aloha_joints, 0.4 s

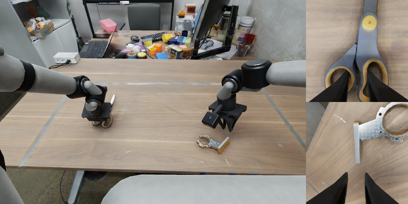R joints -70 55 -83 -107 -15 6 -87, 382 -209 76, -30 -25 -92, 71 59 -39, 23. L joints -76 44 -104 -76 118 27 17, 465 281 13, 23 1 -97, -1 -100 -2, 25. Torso joints 678. Base. Camera 62 60 535, 70 0 -72, 1 -100 0
[-1.327, 0.772, -1.823, -1.334, 2.067, 0.476, 0.301, 0.28, -1.224, 0.960, -1.455, -1.871, -0.258, 0.110, -1.511, 0.26, 0.678, 0.000, 0.000, 0.000]

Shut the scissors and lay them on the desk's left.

[-1.327, 0.768, -1.823, -1.331, 2.072, 0.474, 0.293, 0.00, -1.227, 0.959, -1.459, -1.869, -0.255, 0.108, -1.510, 0.27, 0.678, 0.000, 0.000, 0.000]
